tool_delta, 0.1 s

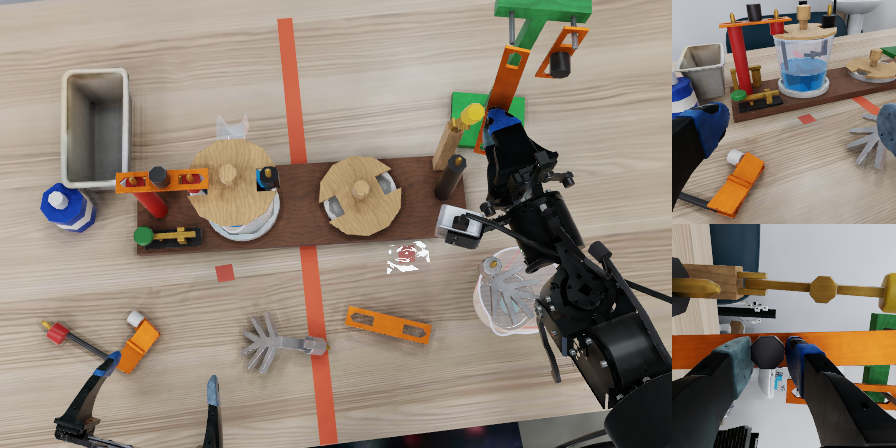R 164 669 275, -33 6 94, -7 -100 4, 18. L -175 723 26, 25 -6 97, 97 6 -24, 93. Camera 817, 0 97 25, 100 0 0

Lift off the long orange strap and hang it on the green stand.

R500503502500500499482
